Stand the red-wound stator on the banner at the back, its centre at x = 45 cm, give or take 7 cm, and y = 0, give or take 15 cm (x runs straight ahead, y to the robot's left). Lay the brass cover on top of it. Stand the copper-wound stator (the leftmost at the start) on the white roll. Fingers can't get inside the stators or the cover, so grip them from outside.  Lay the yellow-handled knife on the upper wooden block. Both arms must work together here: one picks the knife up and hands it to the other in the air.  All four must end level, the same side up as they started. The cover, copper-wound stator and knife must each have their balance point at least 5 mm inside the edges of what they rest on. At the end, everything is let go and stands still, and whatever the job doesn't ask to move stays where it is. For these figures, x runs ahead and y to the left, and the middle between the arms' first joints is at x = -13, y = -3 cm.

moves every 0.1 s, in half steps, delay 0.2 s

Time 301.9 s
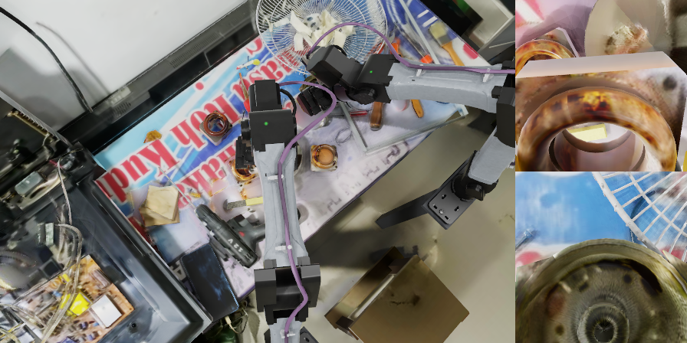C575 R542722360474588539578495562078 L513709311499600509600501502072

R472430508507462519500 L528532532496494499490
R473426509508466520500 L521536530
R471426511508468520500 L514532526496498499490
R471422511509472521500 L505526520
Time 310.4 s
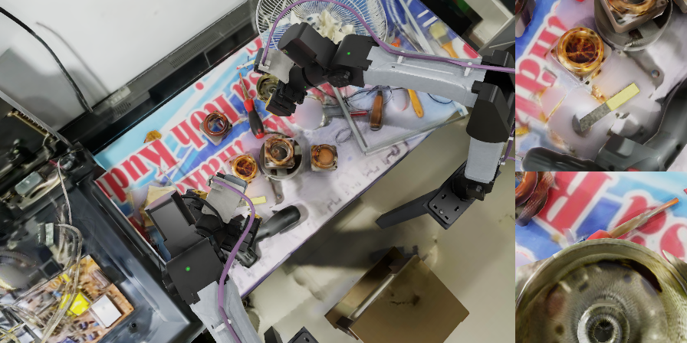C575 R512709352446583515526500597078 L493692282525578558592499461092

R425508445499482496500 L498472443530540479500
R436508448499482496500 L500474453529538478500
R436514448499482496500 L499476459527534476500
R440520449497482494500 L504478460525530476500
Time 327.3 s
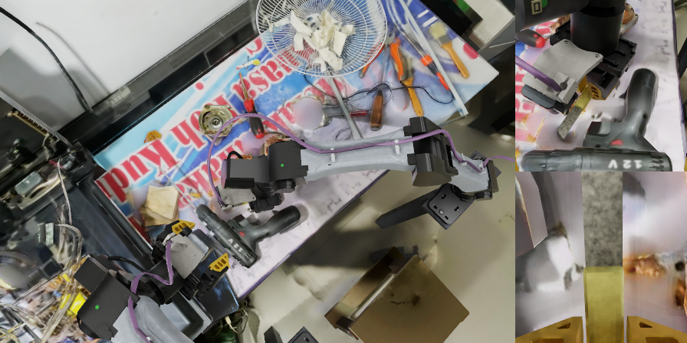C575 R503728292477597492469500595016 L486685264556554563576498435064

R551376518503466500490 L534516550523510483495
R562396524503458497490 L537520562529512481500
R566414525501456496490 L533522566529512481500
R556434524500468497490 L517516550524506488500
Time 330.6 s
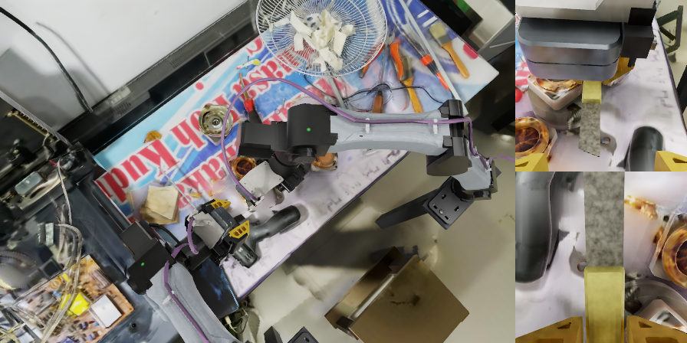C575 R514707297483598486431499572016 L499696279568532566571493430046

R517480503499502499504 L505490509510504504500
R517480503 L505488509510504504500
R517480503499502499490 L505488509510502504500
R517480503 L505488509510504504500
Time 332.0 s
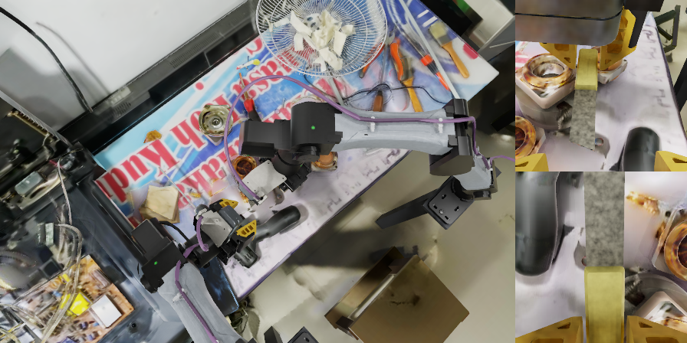C575 R515705297483598486431499572016 L503701280569532565570491429046

R506496503 L508500534515500510500
R506496503 L505494528515500510500
R506496503 L505494526514500509500
R506496503 L507492524513500510500
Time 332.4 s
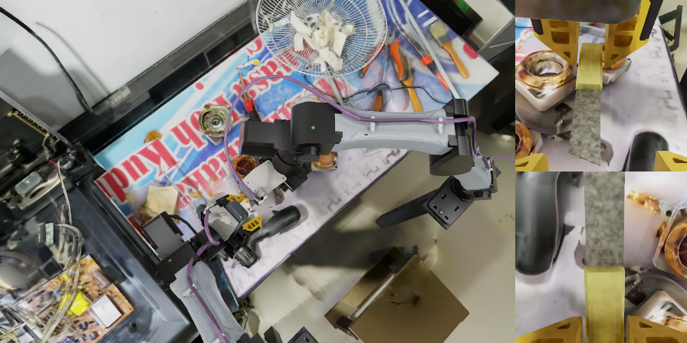C575 R516705297484598486431499572016 L505705283569532565571490430046

R506496503 L509494524513502510500
R506496503 L511494526513502510500
R506496503 L509494527513502510500
R506496503 L505494523513502510500
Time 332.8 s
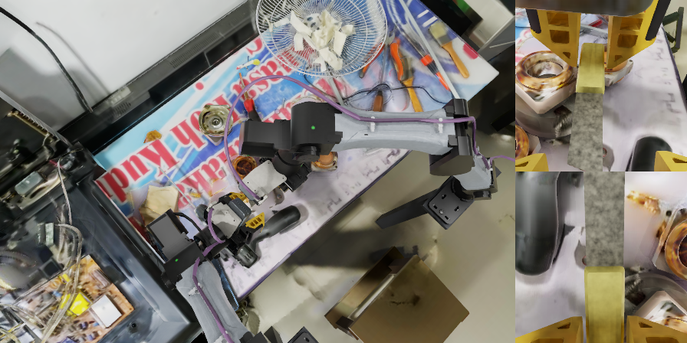C575 R516705297484598486431499572016 L506706285569531565571490430045

R506496503 L501492518511500512500
R506496503 L500490514511500512500
R504496501 L501492513511500512500
L501490513511502512500
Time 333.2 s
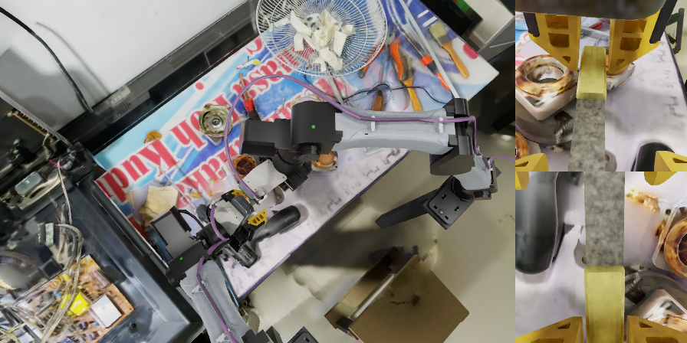C575 R516705297484598486431499573016 L507706286569531566571491430045

L501488513511502512500
L501488513511502512500
L501488513511502512500
L501488513511502512500
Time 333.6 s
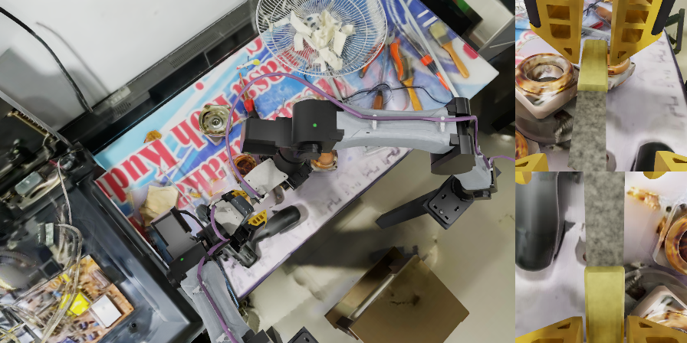C575 R516705298484598485432500573016 L507707286569530566571490430045

L501488513511502512500
L501488513511502512500
L500490511510502510500
L497492508507500507500
L497496506504500504500
L496498504
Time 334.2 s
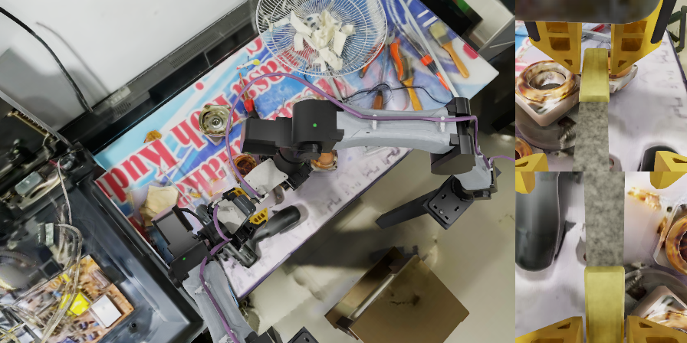C575 R516705298484598485432500573016 L508706287569530566571495429045

L497498503
L497498503
L497498503
L497498503
L497498503
L497498503
L497498503
L497498503
L499498504
L497498503
L500492506501500501491
L503486509501500501491
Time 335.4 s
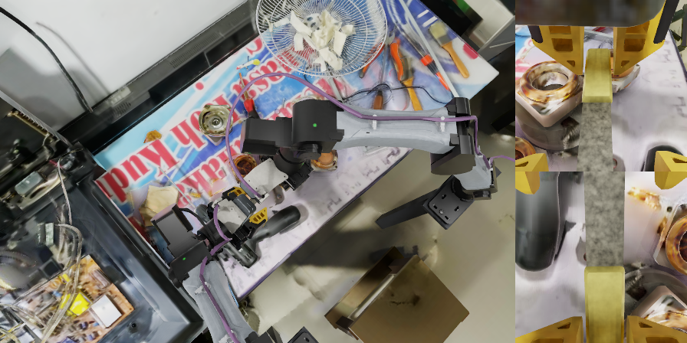C575 R516705298484598485432500573016 L507706287568531566571496429045

L503486509501500501486
L501486507501500501490
L500490506501500501495
L497492506
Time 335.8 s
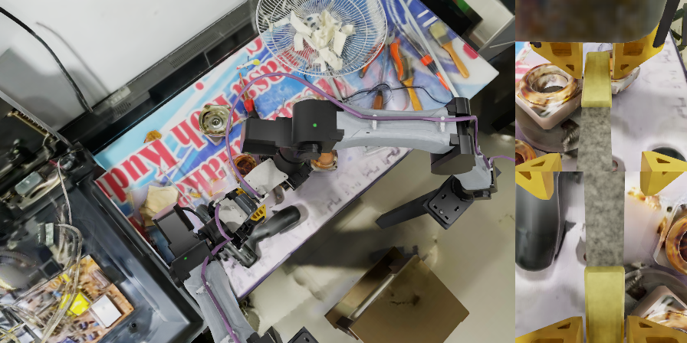C575 R516705298484598485432500573016 L508705288568531566570496429030

L497490506
L499490504
L499490504500500500481
L499490504500500500481
L499490504500500500491
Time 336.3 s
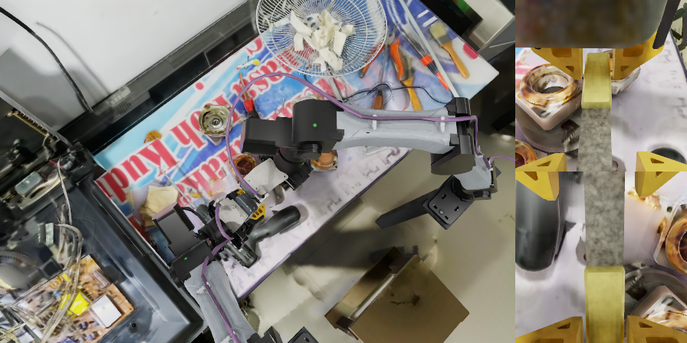C575 R516705298484598485431500573016 L508705288568531566571497429023

L499490504501500499494
L500490503501500499494
L500490503501500499495
R497500503501500501535 L500492503
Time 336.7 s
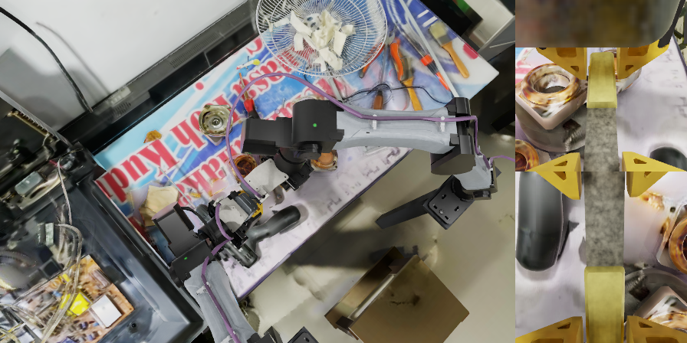C575 R517705297485598484431501573016 L508705288568531566571497429015

R497500500501500501535 L500492503
R499500501501500501523 L500492503
R497500503 L500490503
L500492503
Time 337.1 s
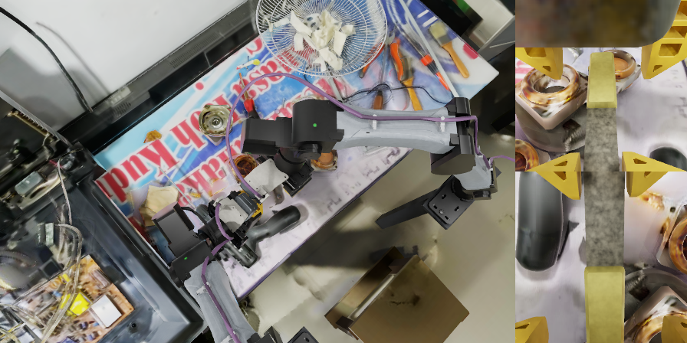C575 R517705297485598484431501573049 L508705288568531566571497429015

L500492503
R512494516 L483490491500496500490
R529488530 L465486478501492501490
R550480546501506501500 L452488474500482503490
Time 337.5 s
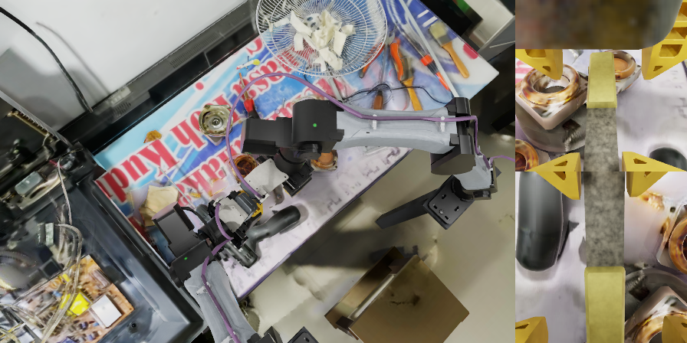C575 R517705297485598484431501573050 L508705288568531567571497429015

R560472554501512504500 L444492471499474501490
R554472551501512507500 L452498474497472500490
R553474543501520507500 L454512478493464498490
R549480539503528506500 L447518485492454500490
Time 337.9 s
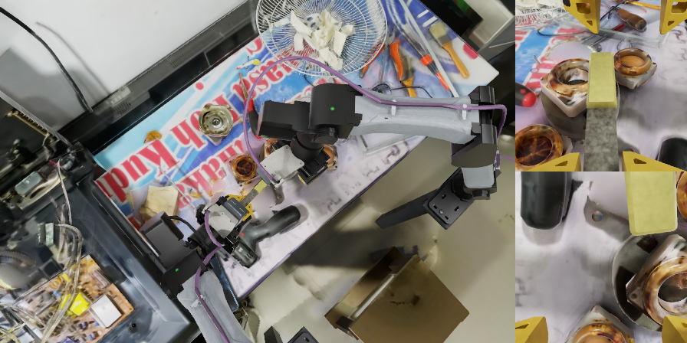C575 R526702304486598485436503577050 L501702285561532573577500436015

R546486533501532504500 L438518490492448500490
R540488533503532503500 L431512497493442501490
R532490530503530503500 L425510503494440503490
R526494527503526503500 L424510501494438503490
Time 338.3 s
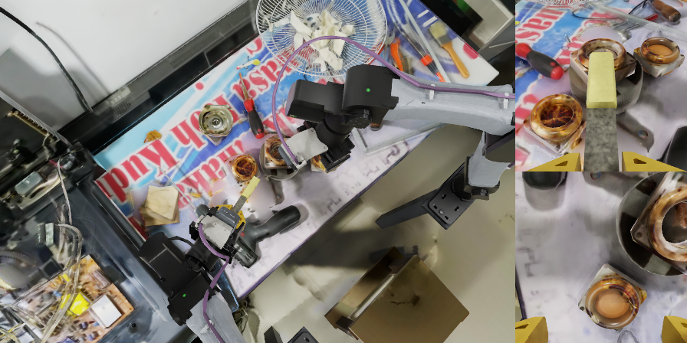C575 R536697310483598487446502584050 L496704282546535582588497452015

R518500522503520503500 L421508498496438501490
R511502517504516501500 L419508497496436501490
R503504514504510501500 L418508496496436501490
R497506511504506501500 L418508493496434504490
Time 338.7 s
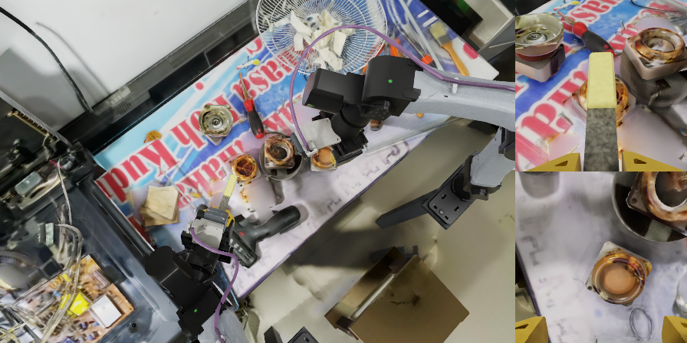C575 R542695313481598488457502590050 L488705282523539589597497477015

R496508510504504501500 L420508491496434504490
R497506508 L422508491496434504490
R497508508 L424506493497436503490
R497506508 L425506491497436503490
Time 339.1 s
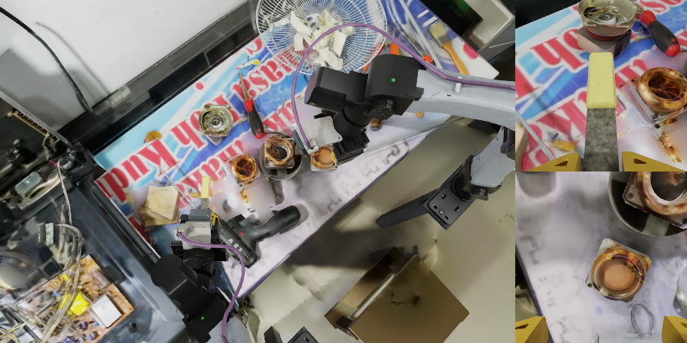C575 R542695314481598489459502591050 L478706282496543590600496506015

R496506507 L425506489497436503490
R494506508 L425508486497436503490
R494506508 L428512489499440504490
R496506507 L428516491499442504490
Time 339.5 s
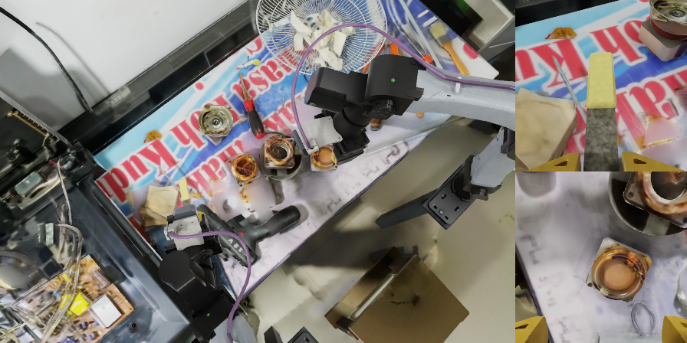C575 R542695314481598489459502591050 L470708281473547584595497532015

R496506507 L432528499500452503490
R496506507 L436532503501460504490
R496506507 L443520507504468507490
R494506508 L454510513508476509490
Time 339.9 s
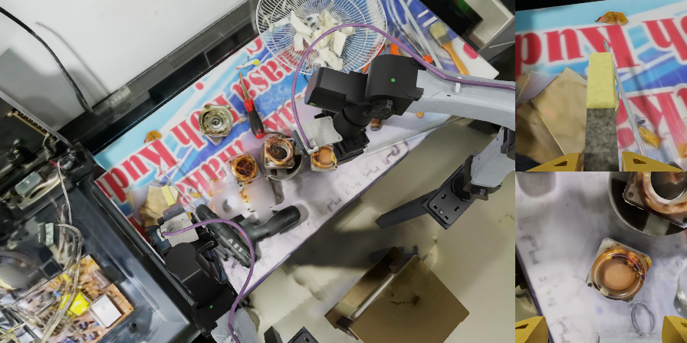C575 R542695314481598489459502591050 L463713280456551574585498552014

R496504507 L461500518510484510490
R496502504 L466500519510488510490
R499502504 L469500516508490509490
R499502504 L471496516508492509490
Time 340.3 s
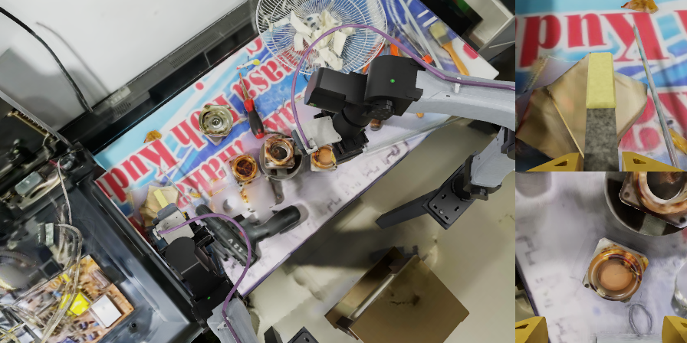C575 R542695314481598490460501591050 L459718280451553569581498559014

L471494516510492510504
L473496518510492510490
L474496516508492509495
L474494514508492509495
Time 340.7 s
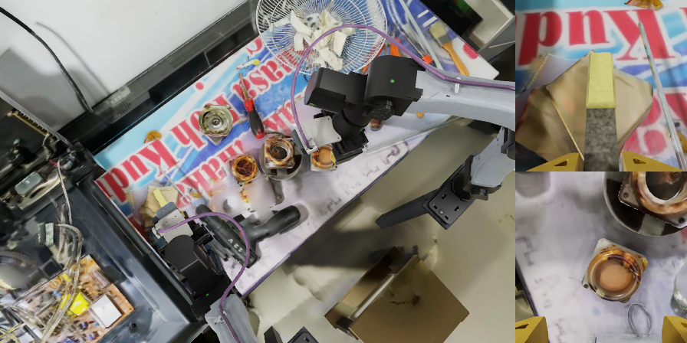C575 R542695314481598490460501591050 L458720281450553569580498560014

L476488512508492509495
L477486511508494509490
L479486509505494509490
L479488509505494509490
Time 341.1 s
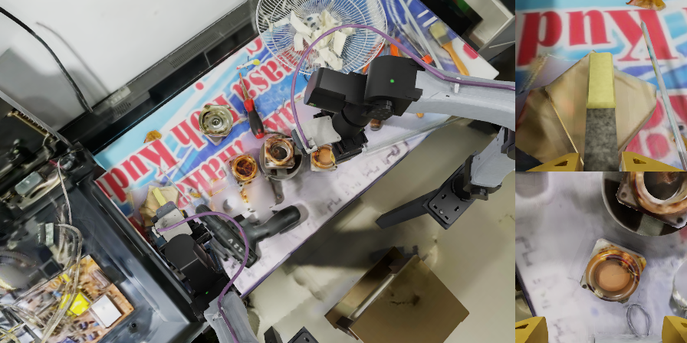C575 R542696315480598491460501592050 L458721282450552569580498560014

L479488509505494509490
L480490508505494509490
L480490508505494509490
L480490508505494509490
L480490508505494509490
L480490508505494509490
L483490508504494507490
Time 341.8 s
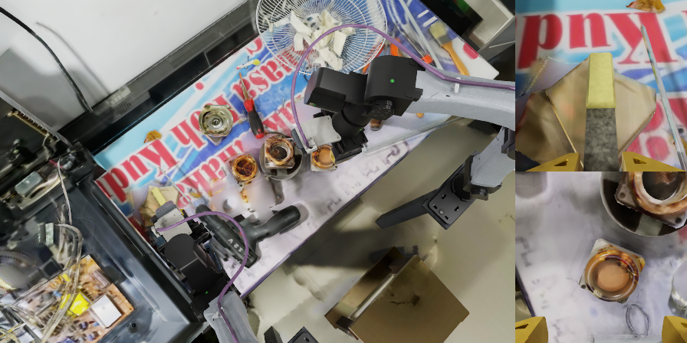C575 R542696315480598491460500592050 L457721282449551569580498560015

L486490505506496506490
L491492503
L496496501
hold
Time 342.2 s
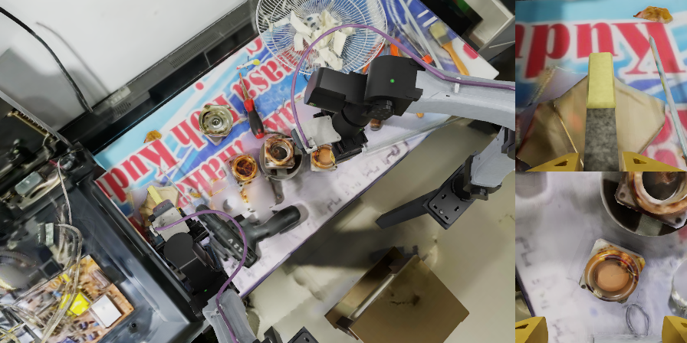C575 R542696315480598491460500592050 L456720283447549569579499562015

hold
hold
hold
hold
hold
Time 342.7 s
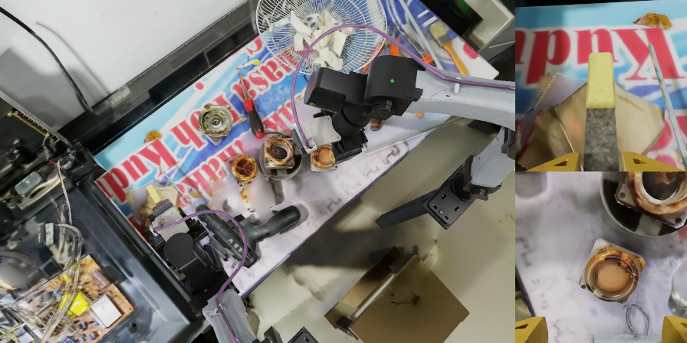C575 R542696315480598491460500592050 L455719284446548570579499562015

hold
L499508499
L497514500
L496520501
L496522501
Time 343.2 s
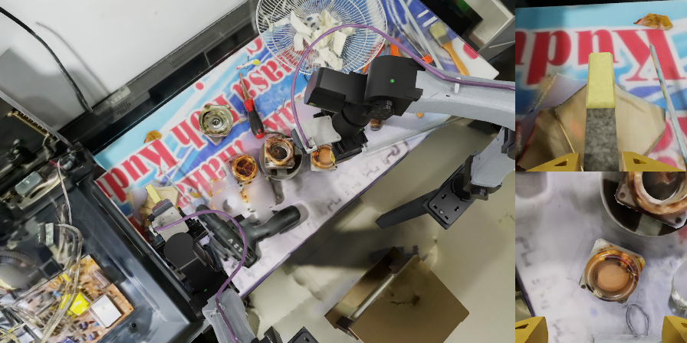C575 R542696315480598491460500592050 L455720284446547570579499562015

L496518501
L496516501
L496516501
L497518503
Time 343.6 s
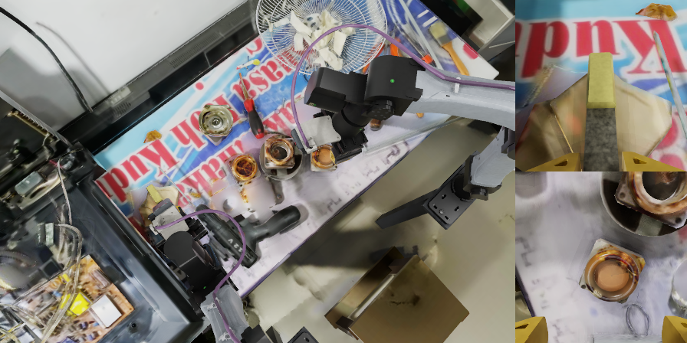C575 R542696315480598491460500592050 L454723284446548569579499562015

L499518501
L497516500
L499510499
L500506497
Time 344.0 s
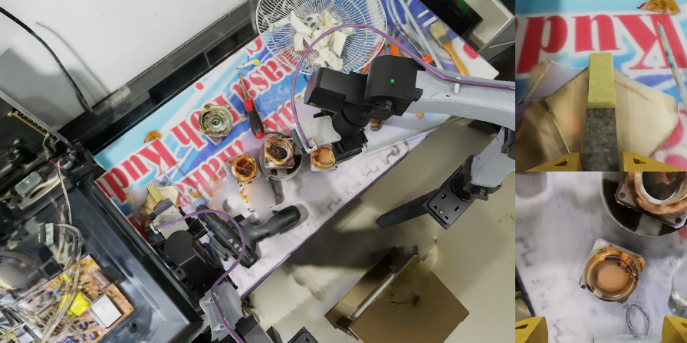C575 R542696315480598491460500592050 L454726285446548569579499562015

L501504499500500500514
L503504497499500499513
L501506496499500499510
L500508494
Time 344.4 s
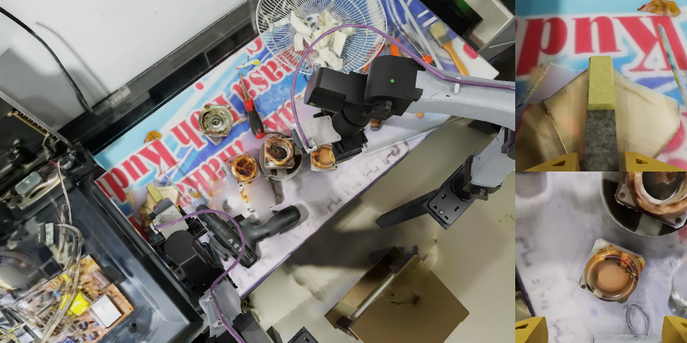C575 R542696315480598491460500592050 L453726286446547570579499562021

L501508496
L503508494
L506488492
L509470489
L516442482
L520418475
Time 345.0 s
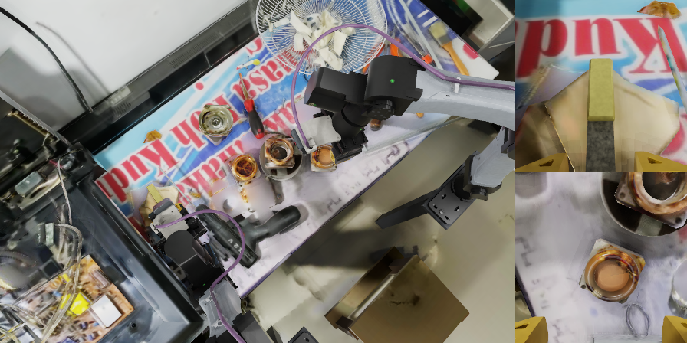C575 R542696315480598491460500592050 L453726286446547570579499562026

L532416464492498494500
L543432453487496490500
L551454449482496484500
L555472447479496484500
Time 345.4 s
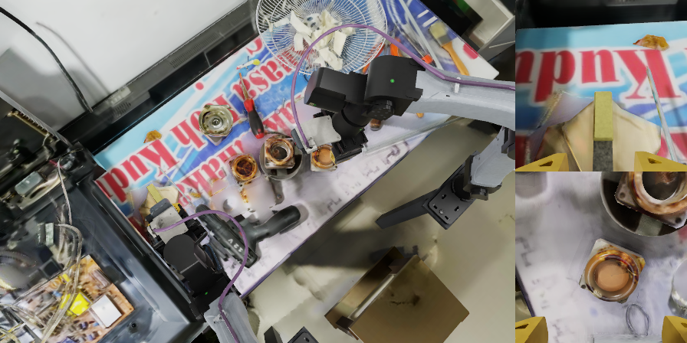C575 R542695315480598491460500592050 L455712283444543571578499562026

L550486451479496484500
L545492454479496484500
L535496461483496486500
L528494468486496488500
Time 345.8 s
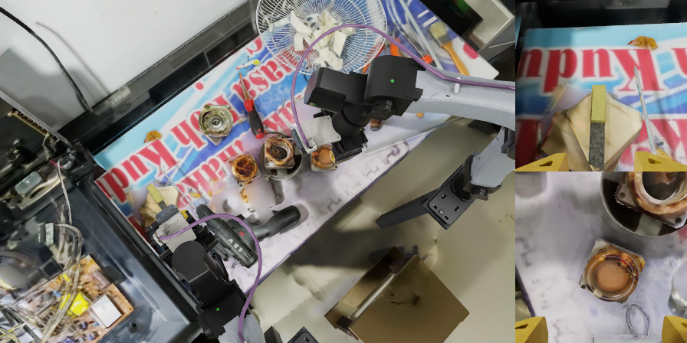C575 R542695315480598491460500592050 L461703278444547569577499563026

L522500476489498491500
L517500483492498494500
L513500488493500496500
L510496490
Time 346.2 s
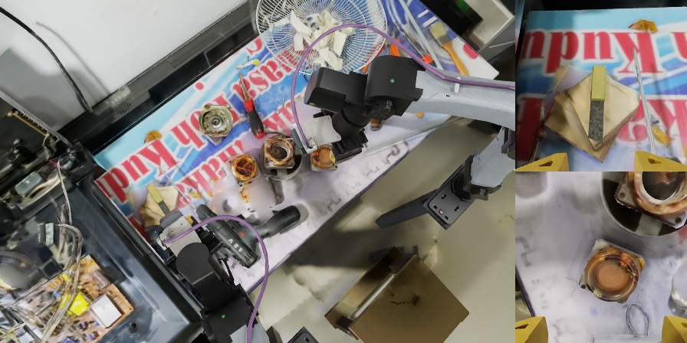C575 R542695315480598491460500592050 L464702275445553565576499565026

L509492492
L509490492
L509490492
L509492492
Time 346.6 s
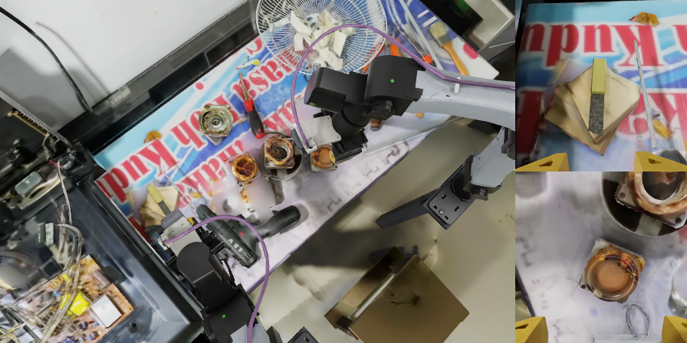C575 R542695315480598491460500592050 L465703274446555564576500565026

L509490492
L509490492
L509490492
L509490492
L509490492
L509490492
L506490494
L504494496
L504502499
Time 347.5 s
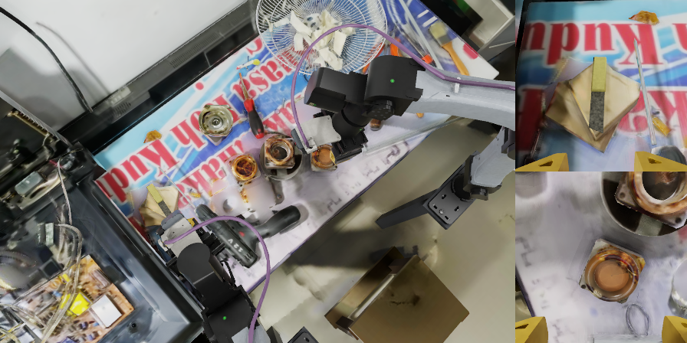C575 R542695315480598491460500592050 L465702273446555564576500565026

L504504499
hold
hold
hold
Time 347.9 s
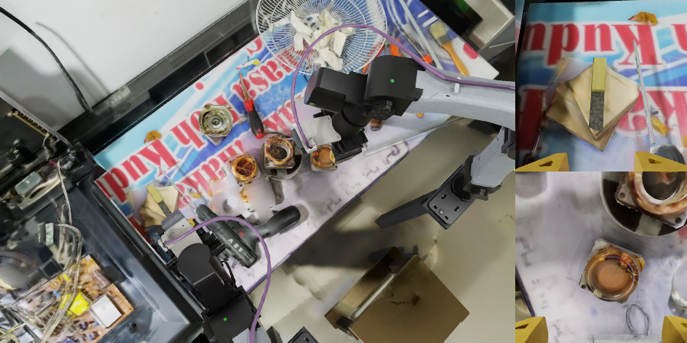C575 R542695315480598491460500592050 L466702273446555563576500565026

hold
hold
hold
hold
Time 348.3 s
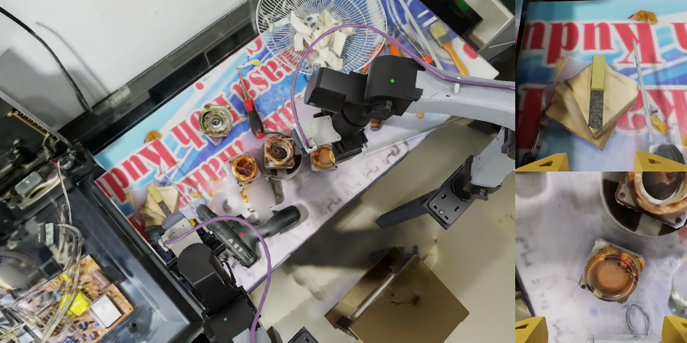C575 R542695315480598491460500592050 L466702273446556563576500565026

hold
hold
hold
hold
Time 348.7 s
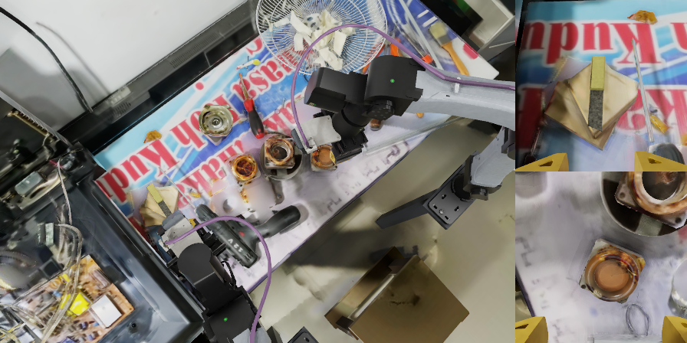C575 R542695315480598491460500592050 L466702273446556563576500565026

hold
hold
hold
hold
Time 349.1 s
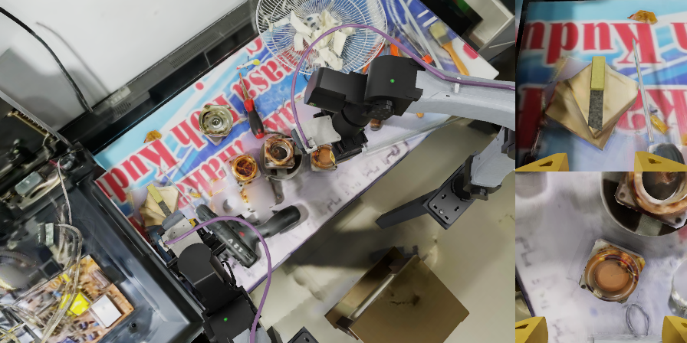C575 R542695315480598491460500592050 L466702273446556563576500565026

done
